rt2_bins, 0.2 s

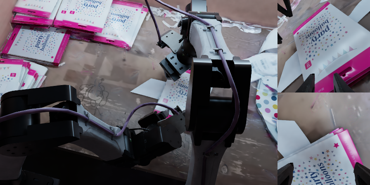R 424 -120 73, 10 18 -98, 80 -59 -3, 74. L 278 -124 46, 84 -24 -49, -49 -73 -48, 23. Camera -78 -127 833, 46 12 -88, 25 -97 0

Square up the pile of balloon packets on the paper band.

0 132 121 128 125 131 105 43 128 128 129 150 123 110 175
